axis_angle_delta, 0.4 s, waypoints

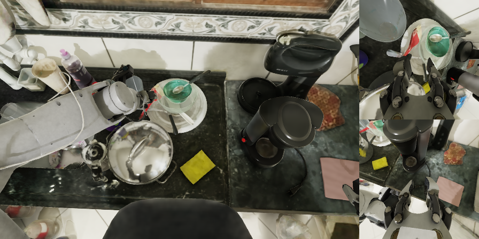R 253 -457 252, 77 29 -57, 35 -94 -1, 29. L 553 118 143, 52 -25 -82, 26 -87 43, 35. Camera 186 -9 804, 40 2 -92, 4 -100 0

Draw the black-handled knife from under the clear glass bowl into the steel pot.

right gripper: 2.8
left position: 3.3 -1.8 -4.8; rotation: -0.84 0.44 -0.32 0.2; gripper: 3.5
